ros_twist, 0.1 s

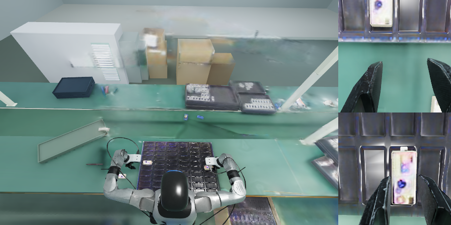R 238 -252 36, -2 38 -92, 100 4 0, 27. L 233 266 47, -2 -37 -93, -100 -3 4, 46. Camera -100 32 1033, 64 1 -77, 3 -100 1

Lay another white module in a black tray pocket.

right_twist: {linear: {x: 0.003, y: 0.003, z: -0.012}, angular: {x: 0.00, y: 0.00, z: 0.00}}
right_gripper: {position: 0.016}
left_twist: {linear: {x: -0.108, y: 0.154, z: -0.026}, angular: {x: 0.00, y: 0.00, z: 0.00}}
left_gripper: {position: 0.046}
